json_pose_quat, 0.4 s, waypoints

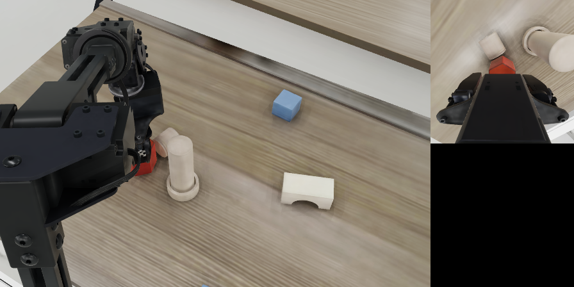R 296 166 55, 0 -1 -100, -72 -70 0, 51. Camera -23 -120 583, 54 29 -79, 48 -88 0
{"arm": {"position": [0.296, 0.166, 0.055], "rotation": [0.003, 0.921, -0.390, 0.002], "gripper": 0.051}}

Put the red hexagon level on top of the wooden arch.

{"arm": {"position": [0.296, 0.166, 0.037], "rotation": [0.004, 0.921, -0.390, 0.001]}}
